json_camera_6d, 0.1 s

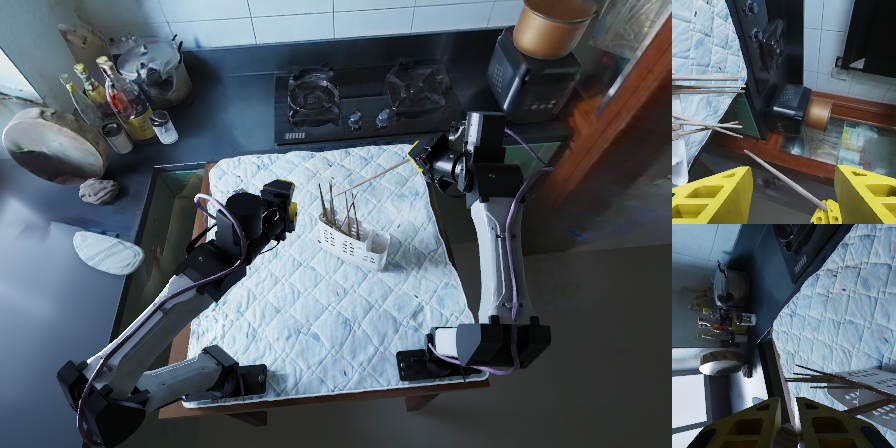R 165 -143 770, -49 -31 81, 56 60 57, 7. L -95 -57 764, 39 -58 71, -2 -78 -62, 43. Camera 958, -3 -55 -83
{"right": {"position": [0.165, -0.143, 0.770], "rotation": [0.666, -0.737, 0.118, 0.561, 0.599, 0.571], "gripper": 0.007}, "left": {"position": [-0.095, -0.057, 0.764], "rotation": [-0.919, -0.228, 0.322, -0.024, -0.782, -0.623], "gripper": 0.043}}

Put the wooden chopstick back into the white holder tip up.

{"right": {"position": [0.142, -0.139, 0.770], "rotation": [0.772, -0.531, 0.349, 0.182, 0.711, 0.679], "gripper": 0.000}, "left": {"position": [-0.094, -0.058, 0.765], "rotation": [-0.922, -0.202, 0.330, -0.049, -0.785, -0.617], "gripper": 0.043}}
